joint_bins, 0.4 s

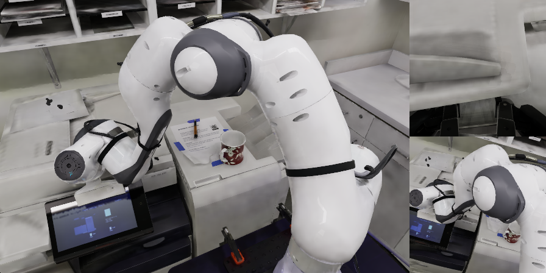R joints 28 35 13 -109 -90 138 118, 584 370 32, 69 -19 -70, -17 -98 10, 41. Camera -184 358 710, 70 -34 -63, -44 -90 0

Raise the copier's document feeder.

128 128 128 128 128 128 128 116
